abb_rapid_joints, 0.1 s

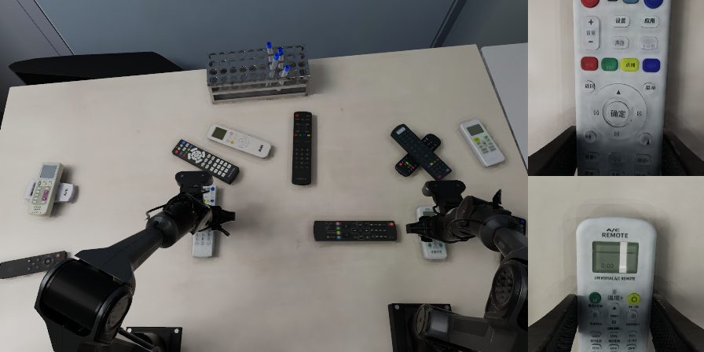R joints -14 88 -27 5 26 -26, 207 -363 26, 17 -1 -99, -7 -100 0, 49. L joints -24 99 -45 11 29 -37, 278 166 18, 17 -2 -99, -7 -100 1, 48. Camera 5 12 886, 40 0 -92, -7 -100 -4
T_ROB_R: MoveAbsJ [-14.0,88.3,-26.9,5.5,25.5,-26.3], vmax, fine, tool0;
T_ROB_R: g_MoveTo 49.4;
T_ROB_L: MoveAbsJ [-24.2,99.0,-44.8,11.3,28.6,-36.6], vmax, fine, tool0;
T_ROB_L: g_MoveTo 48.3;

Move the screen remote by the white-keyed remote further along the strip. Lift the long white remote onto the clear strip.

T_ROB_R: MoveAbsJ [-14.6,90.0,-26.3,6.5,23.1,-27.0], vmax, fine, tool0;
T_ROB_R: g_MoveTo 33.5;
T_ROB_L: MoveAbsJ [-24.3,99.0,-44.7,11.6,28.5,-37.0], vmax, fine, tool0;
T_ROB_L: g_MoveTo 31.9;
